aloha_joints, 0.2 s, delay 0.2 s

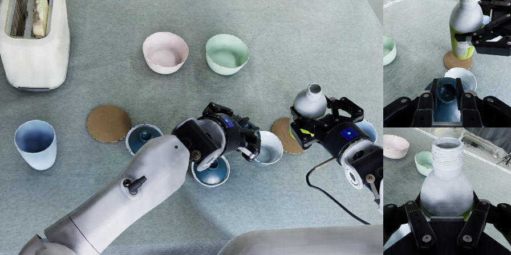R joints -10 -31 32 -102 74 13 25, 464 -207 150, 91 20 -37, 32 -90 29, 67. L joints -28 12 -50 -96 -59 -3 -45, 405 -62 158, 45 -68 -58, -83 -56 0, 26. Camera -2 208 861, 49 -19 -85, -11 -98 15
[-0.488, 0.203, -0.868, -1.677, -1.031, -0.049, -0.779, 0.30, -0.176, -0.533, 0.566, -1.775, 1.287, 0.224, 0.444, 0.76]

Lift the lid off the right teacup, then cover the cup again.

[-0.511, 0.061, -0.931, -1.464, -1.104, -0.042, -0.671, 0.00, -0.152, -0.473, 0.442, -1.732, 1.102, 0.188, 0.413, 0.30]
